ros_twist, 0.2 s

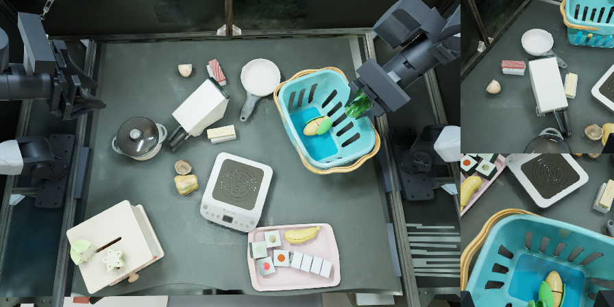R 82 -273 188, -31 51 -80, 81 59 6, 31. L 96 272 252, 35 -72 -60, -90 -43 0, 47. Camera -184 0 768, 28 1 -96, -2 -100 -1

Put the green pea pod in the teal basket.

right_twist: {linear: {x: -0.061, y: 0.091, z: -0.095}, angular: {x: 0.10, y: 0.10, z: 0.05}}
right_gripper: {position: 0.020}
left_twist: {linear: {x: 0.000, y: 0.000, z: 0.000}, angular: {x: 0.00, y: 0.00, z: 0.00}}
left_gripper: {position: 0.047}
